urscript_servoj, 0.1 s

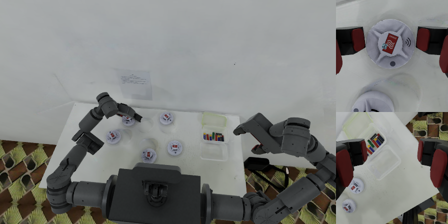R joints 33 42 40 -108 -57 -133 -60, 346 -423 286, 30 0 -95, -65 -73 -21, 106. L joints -143 -86 131 -99 -32 116 -38, 572 273 33, 32 -10 -94, -30 -96 0, 76. Camera -135 -40 1271, 53 4 -85, 9 -100 1
servoj([0.5725, 0.7359, 0.7024, -1.8785, -0.9902, -2.3172, -1.0516]) # right
rq_move(0) # right
servoj([-2.4985, -1.4994, 2.2812, -1.7244, -0.5635, 2.0321, -0.6596]) # left
rq_move(72) # left

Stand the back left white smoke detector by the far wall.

servoj([-2.5103, -1.5036, 2.2764, -1.7200, -0.5703, 2.0402, -0.6634]) # left
rq_move(100) # left
